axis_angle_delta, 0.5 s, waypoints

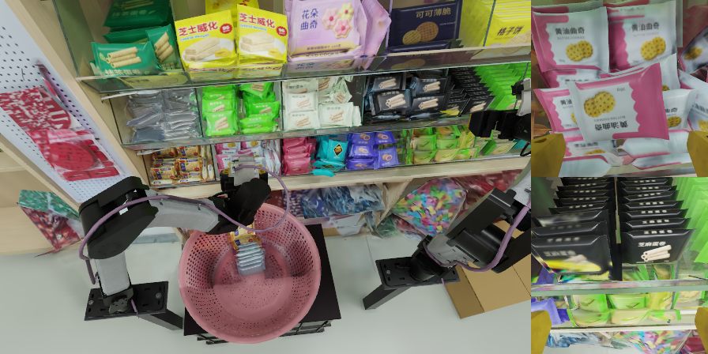R 272 -571 302, 84 -1 -55, -1 -100 -1, 94. L 307 57 115, 96 -5 -29, -7 -100 -4, 80. Camera -193 26 846, 54 -3 -84, -9 -100 -2

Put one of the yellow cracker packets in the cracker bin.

right position: 0.0 0.0 0.0
left position: -15.4 1.6 -5.8; rotation: -0.10 0.98 0.19 31.5; gripper: 9.4
